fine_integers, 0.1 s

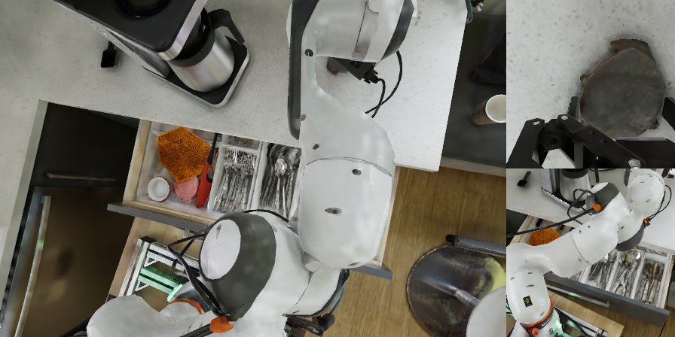R 746 -152 7, 0 0 -100, 41 91 0, 87. Camera 384 -153 753, 1 18 -98, 33 -93 -16
74577,-15250,709,-6550,-30668,-56,8700

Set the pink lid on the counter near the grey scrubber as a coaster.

73587,-14874,4482,-6009,-30774,-50,8700
